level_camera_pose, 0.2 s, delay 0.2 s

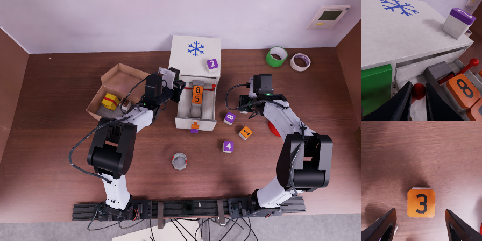R 291 823 391, 4 91 41, 100 0 -9, 59. L 6 773 468, 65 36 66, 76 -31 -57, 17. Camera 894, 0 93 36, 100 0 0
R573706348504591541600500491059 L501693367565536566576469443017

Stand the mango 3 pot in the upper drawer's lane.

R573709350504591541600500490060 L501693367565536566576469443000
